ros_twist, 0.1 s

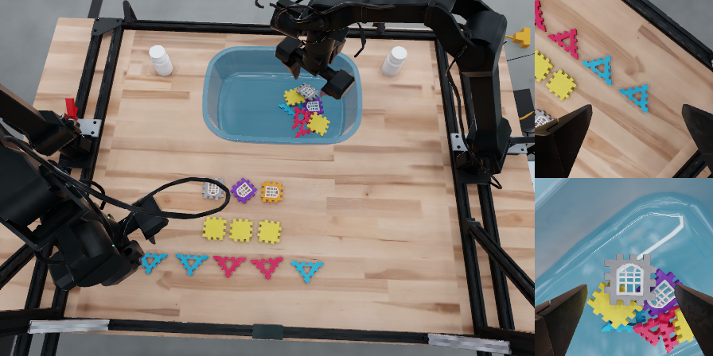R 182 -82 43, -1 2 -100, -61 -79 -1, 73. L -247 247 148, -19 -16 -97, -61 79 -1, 79. Camera -308 5 778, 32 1 -95, 4 -100 1

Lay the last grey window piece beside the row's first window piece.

right_twist: {linear: {x: -0.005, y: 0.005, z: -0.051}, angular: {x: -0.10, y: -0.07, z: -0.01}}
right_gripper: {position: 0.060}
left_twist: {linear: {x: 0.000, y: 0.000, z: 0.000}, angular: {x: 0.00, y: 0.00, z: 0.00}}
left_gripper: {position: 0.080}
